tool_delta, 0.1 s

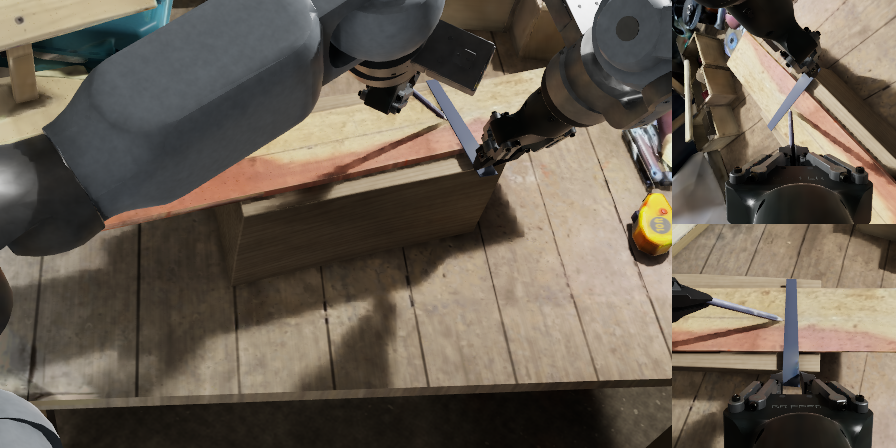R 288 704 638, -14 94 31, 92 0 40, 21. L 186 635 663, 31 79 53, -33 62 -71, 6. Camera 856, 14 79 60, 99 -17 0

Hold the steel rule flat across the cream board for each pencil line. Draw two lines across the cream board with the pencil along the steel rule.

R500499501500500500479 L512511494499501501494
